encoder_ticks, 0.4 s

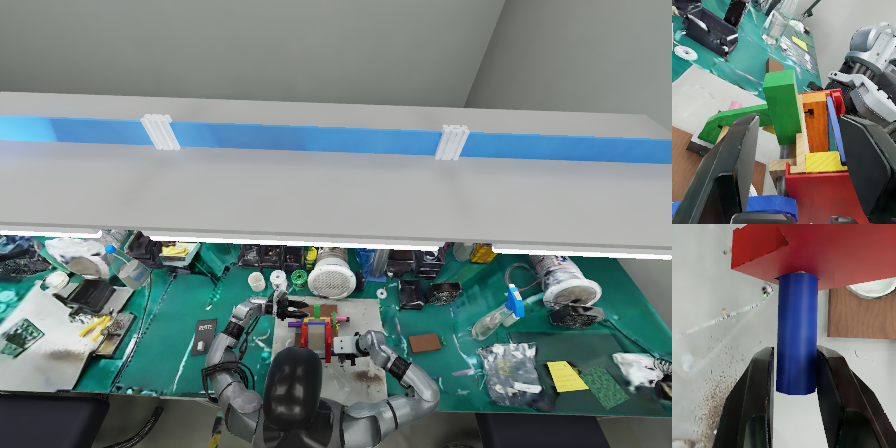R joints -50 -72 41 -30 26 35 60, 215 -95 90, -3 51 -86, 99 11 3, 19. L joints -66 55 -38 20 -74 40 -64, 313 44 196, 3 -99 -12, -84 -9 53, 45. Camera -48 -66 1090, 64 3 -76, 7 -100 2
1478,1232,2512,1705,2339,2448,2729,19,1301,2677,1621,2271,1209,2502,1320,45

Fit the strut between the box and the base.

1471,1234,2512,1709,2350,2457,2739,16,1303,2679,1619,2273,1212,2502,1322,46
